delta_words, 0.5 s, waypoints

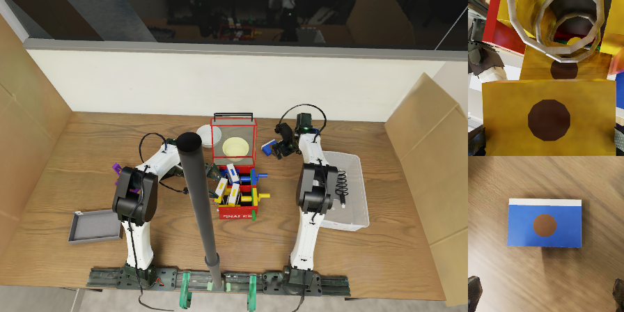R 226 929 640, -28 87 40, 82 1 57, 92. L -38 843 403, 86 36 -35, 28 23 93, 76. Camera 1008, 2 84 54, 100 -2 0

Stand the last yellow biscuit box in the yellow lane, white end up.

R right 0 tipaway 0 open 1 L right 5 up 2 near 11 tipaway 1 ccw 2 tipright 3 close 41
